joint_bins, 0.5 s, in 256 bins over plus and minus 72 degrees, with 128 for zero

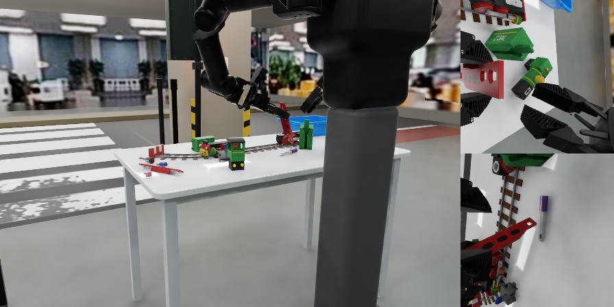R joints 87 -115 -57 -140 74 -12 45, 349 -101 194, 48 37 -80, -48 87 12, 46. L joints 89 150 34 -85 71 -36 -26, 395 -28 177, -9 -90 -42, -99 11 -4, 34. Camera -729 828 344, 86 -46 -23, -47 -88 0

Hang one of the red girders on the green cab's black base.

127 127 126 131 118 128 126 120 131 127 127 138 84 109 157 0
